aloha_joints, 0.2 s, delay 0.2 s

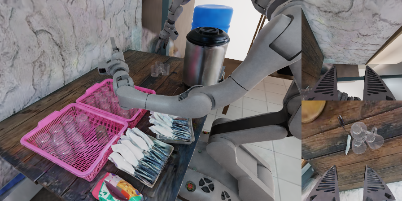R joints 67 -39 -160 -56 -26 41 13, 666 -483 198, 37 -12 -92, 32 95 0, 92. L joints 22 14 -6 -62 -110 61 -1, 721 63 373, 64 -74 18, -6 18 98, 92. Camera 150 787 681, 35 -72 -60, -90 -43 0
[0.386, 0.238, -0.101, -1.082, -1.916, 1.059, -0.010, 0.76, 1.165, -0.673, -2.798, -0.976, -0.445, 0.716, 0.220, 0.77]

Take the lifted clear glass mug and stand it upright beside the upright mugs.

[0.386, 0.238, -0.101, -1.082, -1.916, 1.059, -0.010, 0.77, 1.157, -0.717, -2.732, -0.972, -0.506, 0.738, 0.237, 0.76]
